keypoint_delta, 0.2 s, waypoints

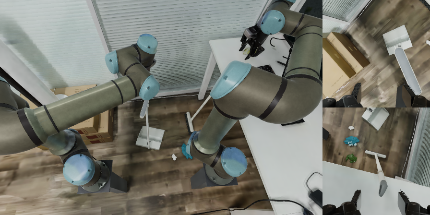R 450 653 708, -10 99 7, -36 -10 93, 57. L -127 716 534, -24 97 9, 78 24 -58, 63. Camera 1670, 0 87 50, 100 0 0

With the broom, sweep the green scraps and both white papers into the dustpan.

R523556541468494489501503487 L540546514531497518509513454
